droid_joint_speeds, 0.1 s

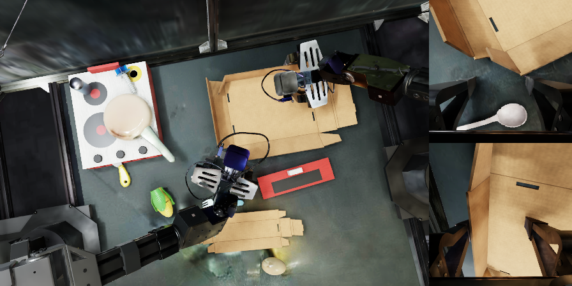R joints -48 13 30 6 24 -60, 315 -184 24, 25 29 -92, -96 -7 -28, 62. L joints 4 26 17 50 40 -96, 131 14 13, 51 -24 -83, -45 -89 -2, 63. Camera 131 54 767, 7 -2 -100, -19 -98 0

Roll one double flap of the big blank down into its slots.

[0.00, 0.00, 0.00, 0.02, 0.00, -0.04, 0.01, 0.15, -0.03, -0.09, -0.10, -0.03, 0.28, 0.00]
